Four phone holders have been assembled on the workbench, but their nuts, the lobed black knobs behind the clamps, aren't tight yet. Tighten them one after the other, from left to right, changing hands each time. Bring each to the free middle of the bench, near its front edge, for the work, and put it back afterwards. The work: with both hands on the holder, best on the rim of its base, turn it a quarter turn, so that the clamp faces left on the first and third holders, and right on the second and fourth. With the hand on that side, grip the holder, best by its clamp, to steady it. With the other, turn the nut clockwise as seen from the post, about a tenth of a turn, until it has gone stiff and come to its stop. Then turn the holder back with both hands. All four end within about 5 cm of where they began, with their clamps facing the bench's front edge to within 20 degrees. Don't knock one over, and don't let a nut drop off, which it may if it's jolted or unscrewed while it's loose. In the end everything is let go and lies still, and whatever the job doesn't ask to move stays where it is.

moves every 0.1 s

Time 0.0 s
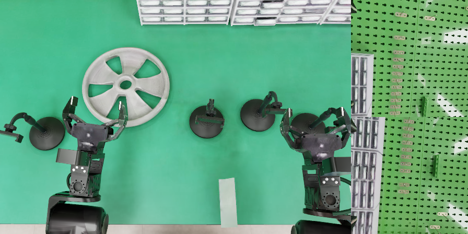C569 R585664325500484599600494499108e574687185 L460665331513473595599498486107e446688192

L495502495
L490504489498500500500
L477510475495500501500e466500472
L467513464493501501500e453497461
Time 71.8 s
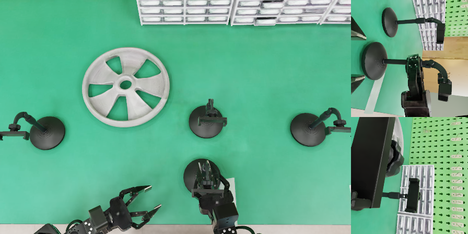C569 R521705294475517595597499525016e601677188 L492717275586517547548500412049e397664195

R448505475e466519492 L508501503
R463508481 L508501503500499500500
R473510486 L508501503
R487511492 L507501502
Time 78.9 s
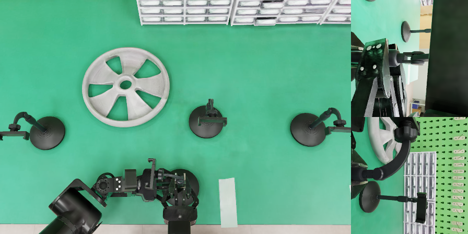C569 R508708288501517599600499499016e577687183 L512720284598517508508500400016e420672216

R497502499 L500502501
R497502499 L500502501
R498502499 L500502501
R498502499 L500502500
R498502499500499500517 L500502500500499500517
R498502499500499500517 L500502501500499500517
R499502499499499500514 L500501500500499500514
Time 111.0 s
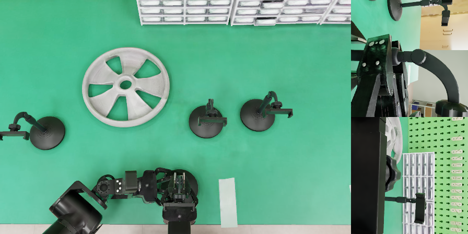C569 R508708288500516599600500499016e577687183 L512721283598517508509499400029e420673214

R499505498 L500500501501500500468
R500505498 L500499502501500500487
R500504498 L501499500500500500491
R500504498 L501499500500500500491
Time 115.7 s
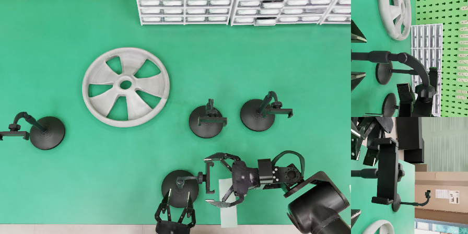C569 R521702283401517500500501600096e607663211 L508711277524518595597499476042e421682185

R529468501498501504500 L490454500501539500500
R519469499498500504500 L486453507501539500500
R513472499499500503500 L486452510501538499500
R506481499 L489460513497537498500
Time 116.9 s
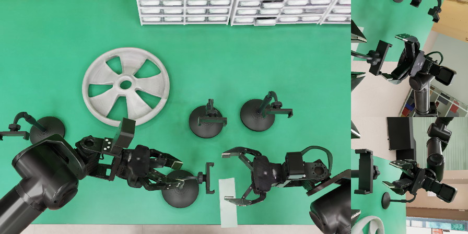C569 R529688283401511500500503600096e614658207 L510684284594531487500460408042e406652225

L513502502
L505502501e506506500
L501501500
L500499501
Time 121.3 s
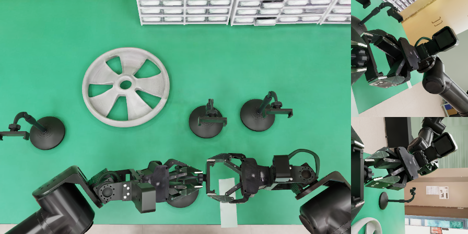C569 R522689283401510502502503600073e613660207 L520687282594531512498542409026e405659217

hold
R500501500500500500514 L500501500500500500514
R500501500500500500514 L500501500500500500513
R500500500499500500512 L500501500500500500510
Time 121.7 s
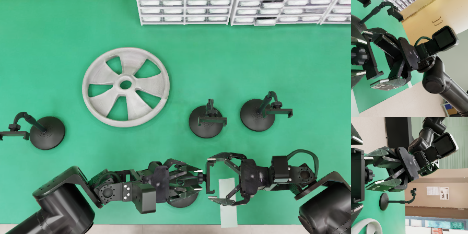C569 R522689282401510501502503600083e613660207 L520688282594531512498542409036e405659217

R502499501
R502498501
R501498501
R501498501
R504498501 L496498500499500500500
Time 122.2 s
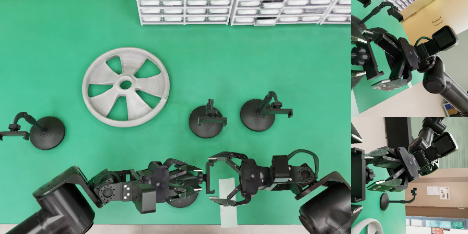C569 R522689282401510501502504600086e613660207 L520688282594531512498542409038e404659217

R507498501 L492496499497500500500
R511503501501500499509 L481493499490500500512
R514509501501500498509 L474490500485500500512
R510521501501501497461 L469489502481497499508
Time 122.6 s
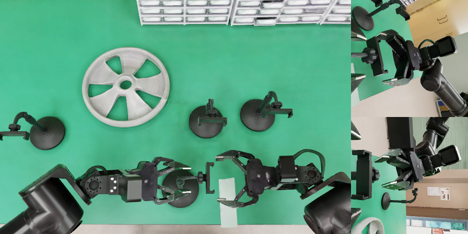C569 R526690282401511501501503600093e613659207 L514686281594532507498529404047e401656216

R504530501501501496460 L469488502477494498500
R490533499501500496465 L476496499482485496500
R481533499501499496485 L484503497488477494500
R477523499 L493514488494471491500
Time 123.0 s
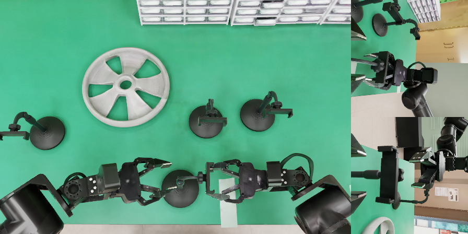C569 R523703282401517501502500600051e608663208 L503684283593527527527503404048e394653207

R478514500 L498518486500466491500
R485506501 L503526480501465493500
R491504500 L505531480501465495500
R496502501 L510537480499465496500e531547466
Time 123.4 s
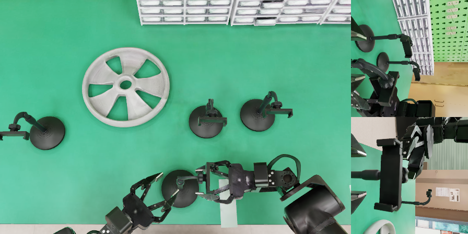C569 R517706282401517501501500600051e605665210 L503694280567517573573503432048e397663194

R498501500 L512540482498464497500e547554466
L513542486498463498500
L514545488498463498500
L515542489498468498500
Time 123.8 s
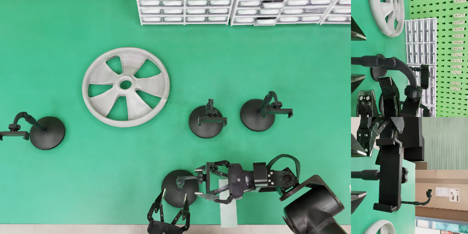C569 R517706282401517501501500600051e604666210 L506709276519515597598501480048e420682182

L514537492498472499500
L509525496498480500500
L508516497498488500500
L502507500500495500500
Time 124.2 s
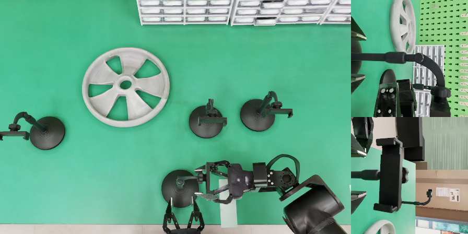C569 R517706282402517501501500600051e604666210 L509718274494517598600500506048e439689179

L500503501
hold
hold
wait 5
R495501500 L500500505
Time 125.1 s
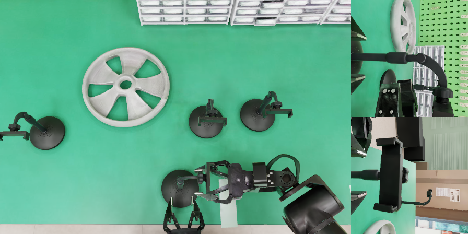C569 R517706282402517501501500600051e604666210 L509719274494517598600500506048e440689178

R491502501 L499501509
R481503501 L498501519
R475505501 L497502526
R474504499 L497501527
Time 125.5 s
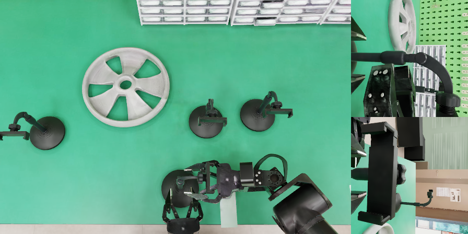C569 R510707283402518502502500600051e601667212 L509720281494517598600500506048e441689182

R478504500 L498501523e501498521
R485502501 L499501515e499498518
R491501500 L501499509
R497501500500501500460 L502500503500500500460
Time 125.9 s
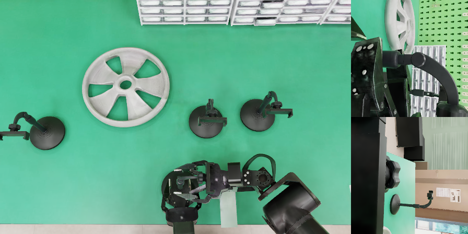C569 R504708283402517502502500600045e597668213 L508720288494517598600500506043e442688188

R499501500500501500460 L502500501499500500460
R500500499500500500468 L502500500499500500469
R500501499500500500487 L501499500500500500488
R501501499500500500492 L501499499500500500491
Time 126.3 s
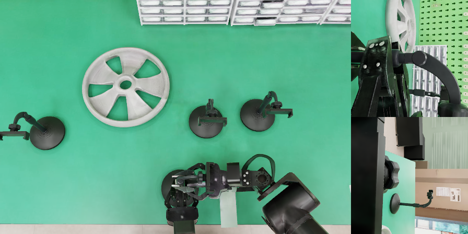C569 R503708283402517502502500600016e597668213 L508721288494518598600500507016e442688188

R501501499500500500492 L501499499500500500491
R501501500500500500492 L501499500500500500491
R501500500 L501498500
R501499500 L501497500500501499490
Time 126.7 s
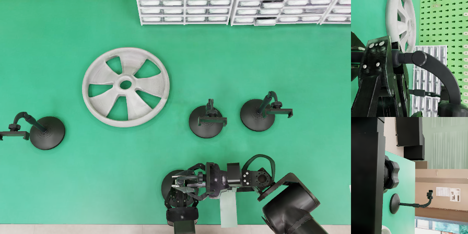C569 R503708283402517502502500600016e598669212 L508721288493518598600500507016e441688188

R501498501500506500490 L502495500501507499490
R501496502500512500490 L502494500501512500490e475494508
R501497502500520500490 L503494500501520500490e462490510
R502496504500527500490 L505494500501527500490
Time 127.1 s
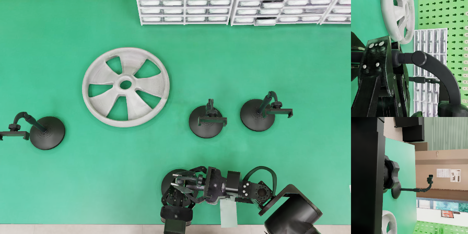C569 R503707285405518524525500597016e603669206 L509720288516518597599500484016e430685191

R502498502500530500490 L505495498501531500490
R503498501500531500490 L505496497501532500490
R503498501500532501490e498515465 L504496497501533499490
R503499501500533501490e488519466 L504496498501533499490
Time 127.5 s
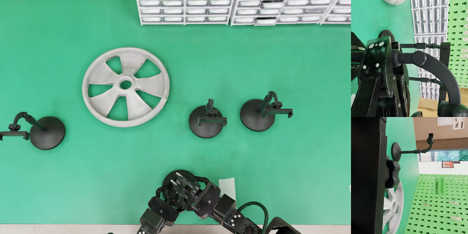C569 R505707286426518565566499575016e605673193 L511720286559518579580499440016e414677197

R503499502499533501490 L502497499501532500490
R503498502499533501490 L501496499501532500490
R502498502500533501490 L500496500502532500490
R503499502500533501490 L500497500502532500490
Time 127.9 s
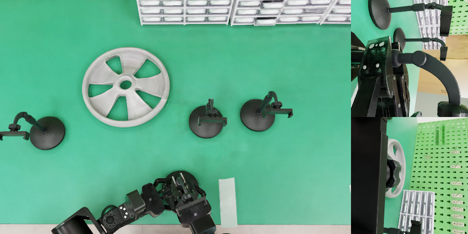C569 R506707287465517592594499535016e593681183 L512719284589517542542499409016e411672206

R503501501499530501490 L500498501501529500490
R502502501499527501490 L500500502501526500490
R501504501500518501490 L499502503501517500490e520503517
R499505501500511501490 L499503505501510500490
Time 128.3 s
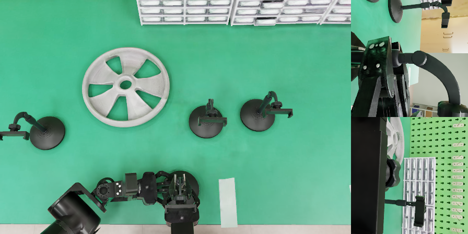C569 R508707287497517598600499503016e578687180 L512720282598517510510500401016e417671214

R499504501499505501490 L499501505500504500490
R498503501 L499501505
R498502500 L499500504
R498502499e503499506 L499500503
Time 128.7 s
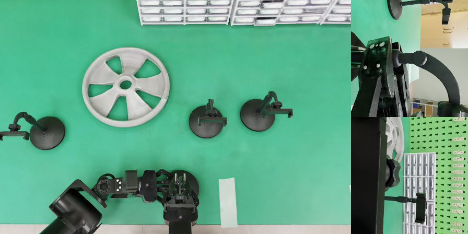C569 R508708287500517598600500500016e576687180 L513721283598518507507500400016e420672216

R498502499e503499506 L499500503
R497502499 L499500503
R498502499 L499500503
R498502499 L499500502
R498502499 L499500502
R498502499 L499500502
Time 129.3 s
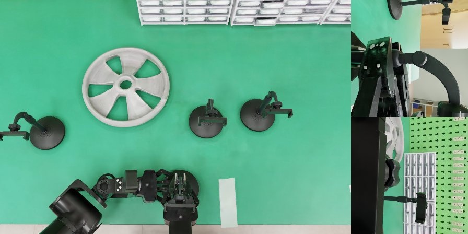C569 R508708288500517598600500500016e576687181 L513721283598518507507500400016e420672216

R498502499 L499500502500499500517
R498502499 L499500502500499500517
R498502499 L499500502500499500514
R498502499 L499500500500500500505
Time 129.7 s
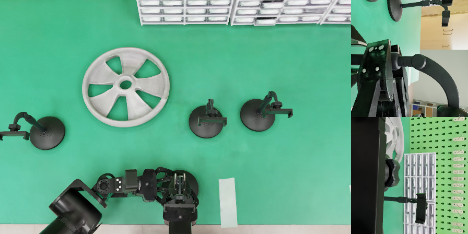C569 R508708287500517598600500500016e576687181 L512721284598517509509500400031e420672216

R499502499
R499502499
R499502499
L495500499500500500518
R499501499 L490498498500500500518
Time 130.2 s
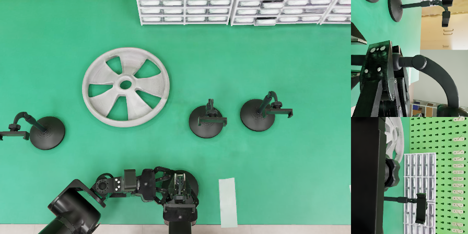C569 R508708287500517598600500500016e577687181 L511721284598518509509500400041e418671215

R500497499 L479496497500500500512
R501494500 L470493496
R514490503e518496508 L462493496
R526487507e526493508 L460492495
